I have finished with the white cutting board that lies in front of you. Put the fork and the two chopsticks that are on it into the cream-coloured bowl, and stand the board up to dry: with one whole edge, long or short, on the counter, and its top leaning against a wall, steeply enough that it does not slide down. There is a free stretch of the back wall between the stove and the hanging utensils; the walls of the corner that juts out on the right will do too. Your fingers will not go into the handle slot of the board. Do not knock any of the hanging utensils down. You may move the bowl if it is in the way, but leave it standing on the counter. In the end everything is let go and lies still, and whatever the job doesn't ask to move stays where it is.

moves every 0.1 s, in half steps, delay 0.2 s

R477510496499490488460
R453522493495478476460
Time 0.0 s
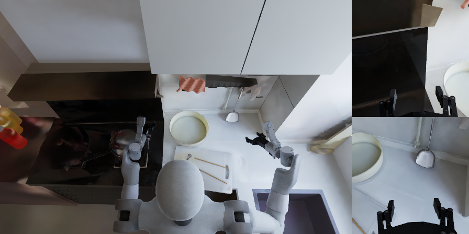C556 R610766393471558576593499536071e611768277 L450768425517528595598500482071e429791296

R422538486492464461462
R404548482492456449481e546436481
R393552481490452445492e552420494
R395556477488450443500
R395548481490446447500
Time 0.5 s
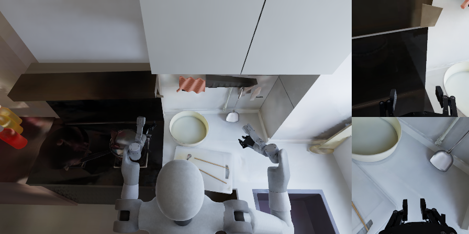C556 R589775390472572563572472564022e617759277 L450768425517528595598500482071e429791296

R394542483491444451500
R396534489493442454500
R395526493493440458500
R387526496490438465500e470496614
R381528497490436467500e463476623
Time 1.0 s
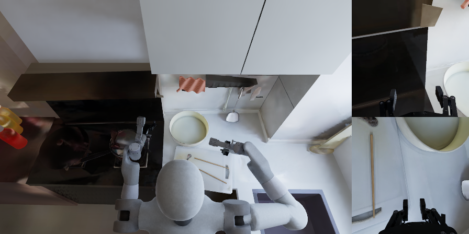C556 R560792383482591538507462592021e620745297 L450768425517528595598500482071e429791296

R389528498491436469500
R389528496487434471500
R389530496485432475500e429432624
R389530500485432477500
R393532497486434479500
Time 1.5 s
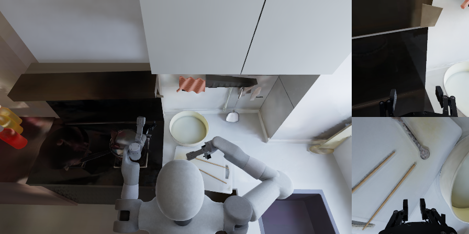C556 R534802379489598517450480584021e607739323 L450768425517528595598500482071e429791296

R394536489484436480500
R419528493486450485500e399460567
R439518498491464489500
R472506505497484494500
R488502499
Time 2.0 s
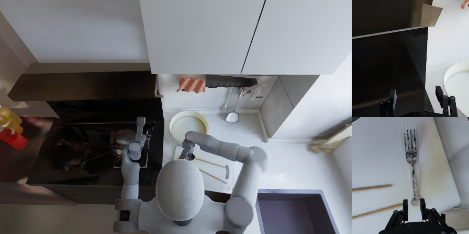C556 R511811377499600500414499550021e586730342 L450768425517528595598500482071e429791296

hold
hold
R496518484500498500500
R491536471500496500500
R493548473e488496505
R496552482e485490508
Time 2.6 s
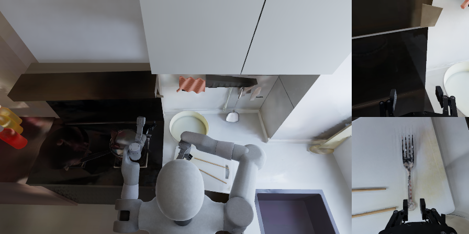C556 R509814375499600501413499549021e582729344 L450768425517528595598500482071e429791296

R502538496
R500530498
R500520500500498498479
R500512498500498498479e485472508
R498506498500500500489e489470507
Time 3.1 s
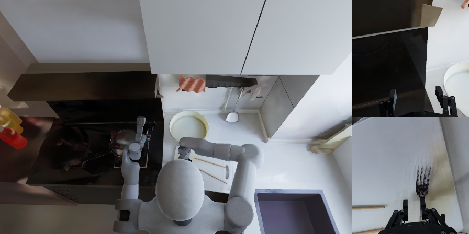C556 R509823373500600500412500548011e580729345 L450768425517528595598500482071e429791296

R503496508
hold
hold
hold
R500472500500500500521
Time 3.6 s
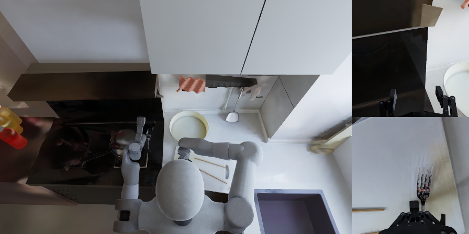C556 R509823372500600500412500548002e579724346 L450768425517528595598500482071e429791296

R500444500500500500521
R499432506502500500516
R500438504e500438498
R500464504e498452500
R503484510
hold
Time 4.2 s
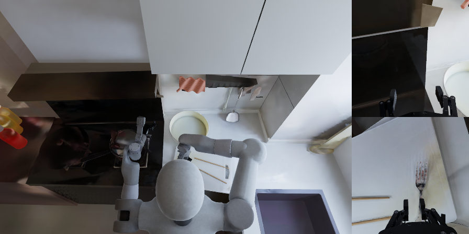C556 R509811372500600500412500548020e579718346 L450768425517528595598500482071e429791296

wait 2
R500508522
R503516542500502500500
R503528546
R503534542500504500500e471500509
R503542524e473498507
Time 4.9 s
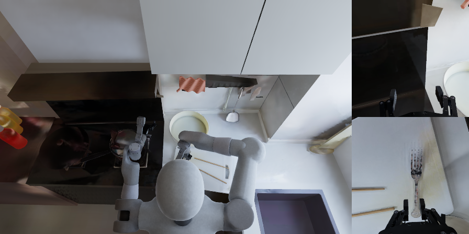C556 R509813379500600501413500549020e577717346 L450768425517528595598500482071e429791296

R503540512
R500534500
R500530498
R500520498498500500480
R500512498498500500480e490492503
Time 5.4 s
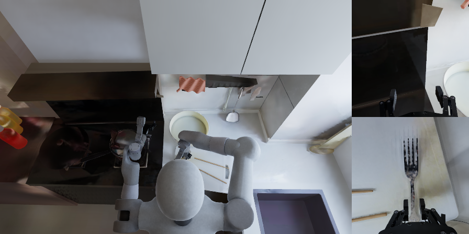C556 R509823383500600500413500550015e572719348 L450768425517528595598500482071e429791296

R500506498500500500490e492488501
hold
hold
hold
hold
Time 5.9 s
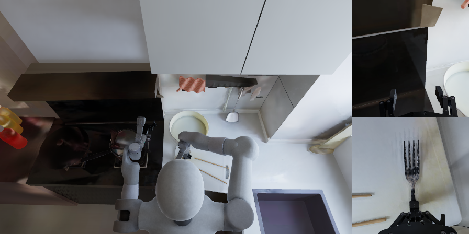C556 R509824382500600500413500550000e572718348 L450768425517528595598500482071e429791296

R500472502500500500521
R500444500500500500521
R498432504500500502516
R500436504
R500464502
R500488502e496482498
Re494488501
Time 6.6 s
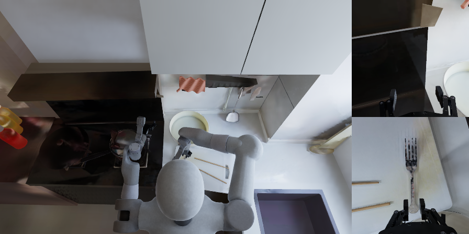C556 R509811383500600500413499550020e574712347 L450768425517528595598500482071e429791296

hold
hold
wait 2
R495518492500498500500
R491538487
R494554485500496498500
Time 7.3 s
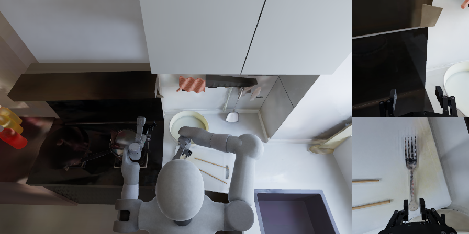C556 R509812382499600500413499550020e573712347 L450768425517528595598500482071e429791296

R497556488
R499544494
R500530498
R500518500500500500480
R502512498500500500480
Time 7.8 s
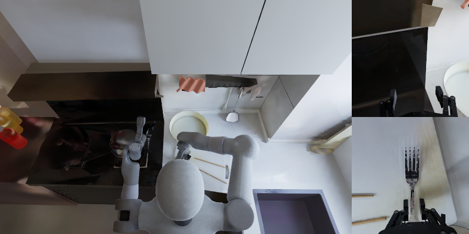C556 R508823380500600500412500548015e570716348 L450768425517528595598500482071e429791296

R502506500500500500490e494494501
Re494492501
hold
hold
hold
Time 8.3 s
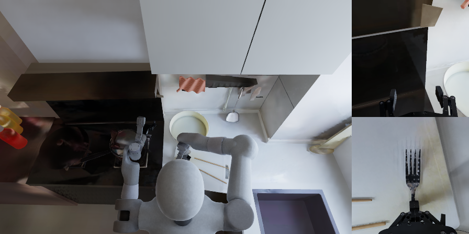C556 R508824380500600500412500548000e570715348 L450768425517528595598500482071e429791296

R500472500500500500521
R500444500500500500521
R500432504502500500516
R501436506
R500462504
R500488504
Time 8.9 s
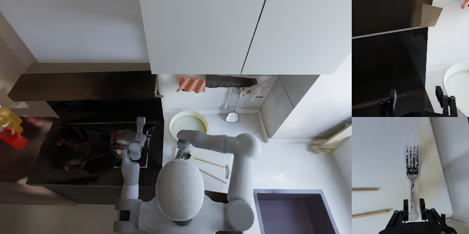C556 R508813380500600500412500548020e571711347 L450768425517528595598500482071e429791296

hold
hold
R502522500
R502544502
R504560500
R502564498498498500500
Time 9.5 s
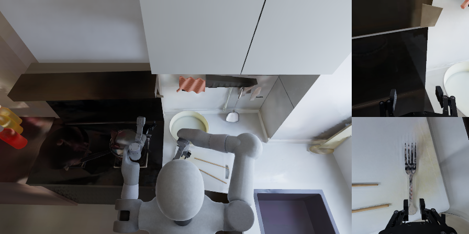C556 R508815381500600501412499548020e571711347 L450768425517528595598500482071e429791296

R502548496
R500532496
R500518498500500500480
R500512498500498500480
R500506500500498500490
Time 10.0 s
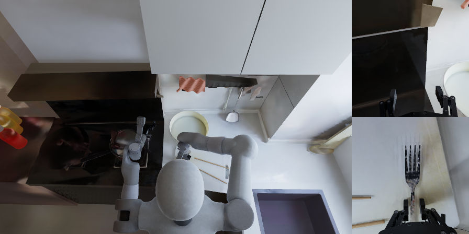C556 R508825381500600500412500547010e569716348 L450768425517528595598500482071e429791296

R500504500500500500494
R500504498500500500494
R502504498500500500494
R502504498
R500504498
R500504498
R502504498
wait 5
R499476494
R499450488
R497412488
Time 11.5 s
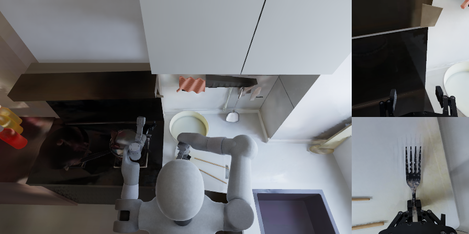C556 R508823379500600500412500547007e571714347 L450768425517528595598500482071e429791296

R498390486
R500402502504506500494
R504422516504512502494
R509448531502520502494
R515464549504528502494e499474492
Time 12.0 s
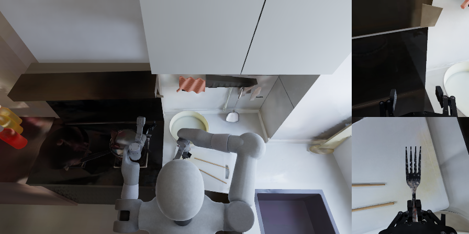C556 R508804378500600500414500550007e574705345 L450768425517528595598500482071e429791296

R525482578506542503494e494488499
R533490603508552503494
R537500615506560503494
R537506617504564504494
R536506613504564504494
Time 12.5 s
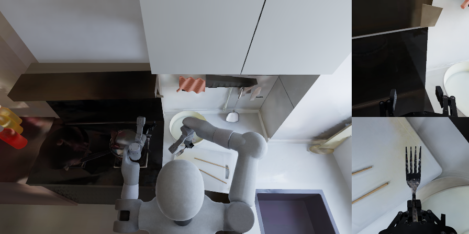C556 R516799402498600506446494584007e571706346 L450768425517528595598500482071e429791296

R534506609505560506494
R523506584504546504494
R514506559502532502494
R501502526500516502494
R497500506
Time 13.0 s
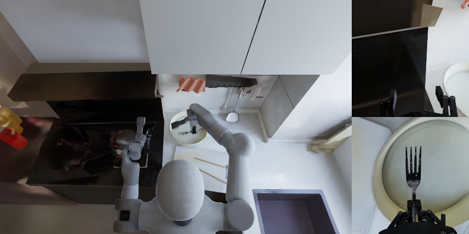C556 R524800424499599510484490598007e564713349 L450768425517528595598500482071e429791296

R496498498
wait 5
R500522500
R500544500
R500574498
R502590498
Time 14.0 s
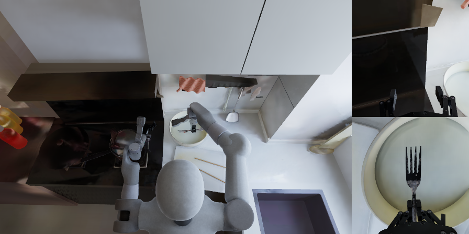C556 R523804425498599511487489599007e561717349 L450768425517528595598500482071e429791296

R502578496500498500515
R500558496500498500515
R502530500500500498511
R502512498
hold
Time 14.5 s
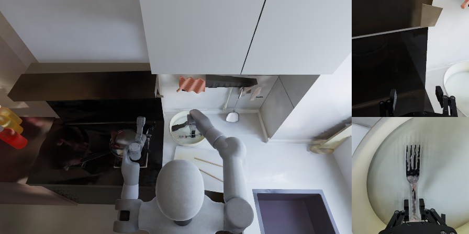C556 R523820424498599511487489599020e559725349 L450768425517528595598500482071e429791296

hold
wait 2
R504474498
R505448493500502500500
R515422486500506502500
R520412478498508502500
